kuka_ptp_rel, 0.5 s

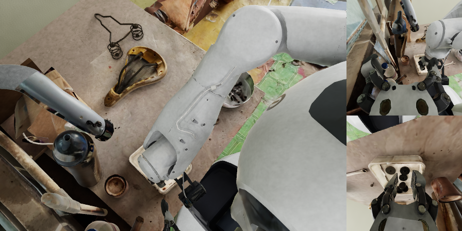R joints -3 -115 -44 -69 -66 -50 17, 241 142 31, 0 0 -100, 9 100 0, 36. L joints 167 -90 -102 -138 87 -14 27, 186 274 258, 97 -12 -20, -13 -99 -5, 120. Camera 123 225 929, 24 -24 -94, -71 -70 0

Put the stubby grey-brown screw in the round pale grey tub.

R: PTP_REL {A1 6.69, A2 7.89, A3 4.31, A4 -10.74, A5 14.17, A6 2.40, A7 12.33}
R: GRIP(35.3)
